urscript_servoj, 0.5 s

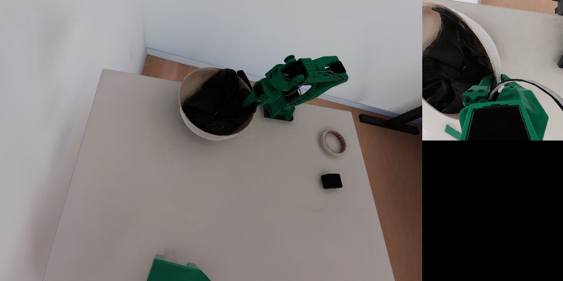R joints 73 -48 48 70 -4, 46 -152 87, 10 -33 -94, -16 92 -34, 11. Camera 354 -361 549, -37 22 -90, -3 97 25
servoj([1.2740, -0.8305, 0.8421, 1.2142, -0.0668])
rq_move(230)

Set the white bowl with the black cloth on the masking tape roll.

servoj([0.9456, -0.8813, 0.8286, 1.2733, -0.0668])
rq_move(255)
